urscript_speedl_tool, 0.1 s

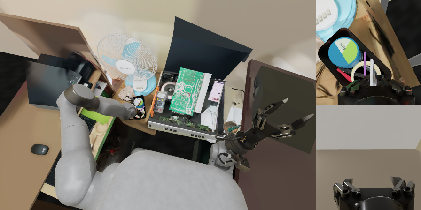R 382 408 151, 42 -84 35, 88 28 -38, 88. L -136 1200 407, 18 95 27, 83 1 -56, 12. Camera 1028, 0 93 37, 100 0 0

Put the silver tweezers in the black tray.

speedl(in_tool([0.000, 0.000, 0.000, 0.00, 0.00, 0.00]), a=5) # right
rq_move(0) # right
speedl(in_tool([-0.003, 0.002, 0.018, 0.00, 0.00, 0.00]), a=5) # left
rq_move(255) # left
